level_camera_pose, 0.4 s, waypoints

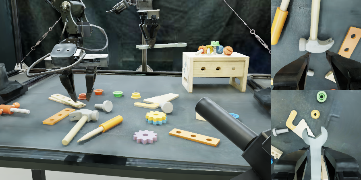R 48 93 862, 2 100 -1, -12 1 99, 20. L -138 204 649, 2 100 -4, -100 3 4, 24. Camera 270, 0 27 96, 100 0 0
R512523465502600499488501599020 L466551412502600496400503504024

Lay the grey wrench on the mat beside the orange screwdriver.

R509523428500600501446500584000 L468548434515597483407508464024
